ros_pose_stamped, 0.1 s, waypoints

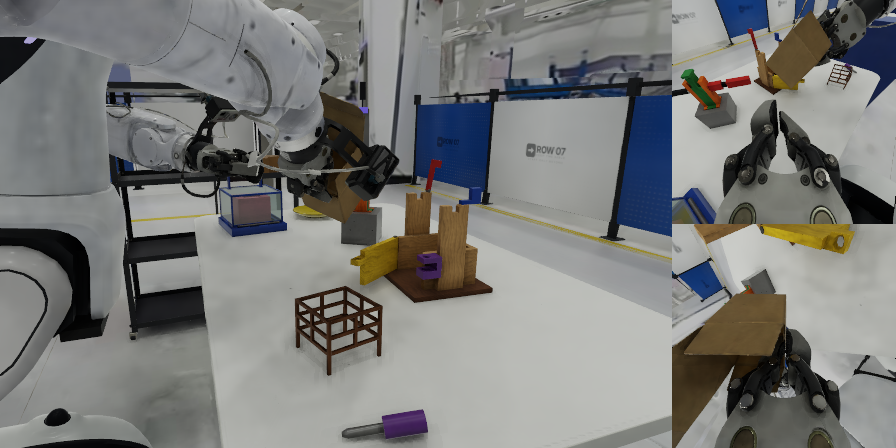R 362 -111 152, 40 63 -66, -66 -31 -69, 2. L 303 72 169, 62 -77 -14, -78 -63 1, 0. Camera 161 -746 267, 33 91 -24, 94 -34 0
right_pose: {position: {x: 0.3624, y: -0.1112, z: 0.1522}, orientation: {x: -0.808, y: 0.424, z: -0.031, w: 0.408}}
right_gripper: {position: 0.0016}
left_pose: {position: {x: 0.3034, y: 0.0725, z: 0.1687}, orientation: {x: 0.682, y: -0.322, z: 0.591, w: 0.285}}
left_gripper: {position: 0.0000}

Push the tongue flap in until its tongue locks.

right_pose: {position: {x: 0.3727, y: -0.1242, z: 0.1577}, orientation: {x: -0.780, y: 0.530, z: -0.068, w: 0.325}}
right_gripper: {position: 0.0000}
left_pose: {position: {x: 0.3134, y: 0.0582, z: 0.1674}, orientation: {x: 0.722, y: -0.288, z: 0.584, w: 0.235}}
left_gripper: {position: 0.0002}
